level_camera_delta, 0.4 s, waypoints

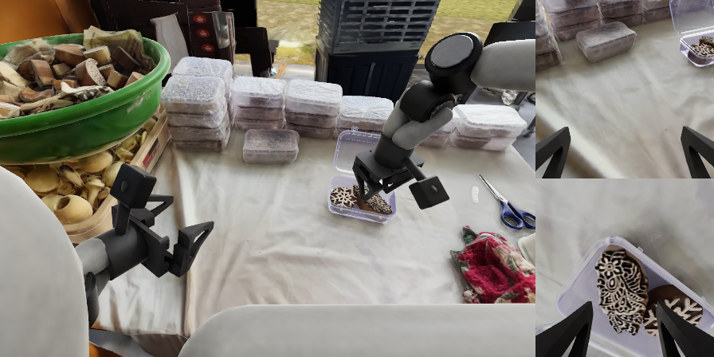R 211 399 351, 0 100 1, -92 0 -38, 51. L -134 342 257, 52 37 77, 82 2 -57, 89. Base. Camera 455, -1 71 70, 100 1 0

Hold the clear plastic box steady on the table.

R512496497489526505492 L500500500500502501500 B500500500
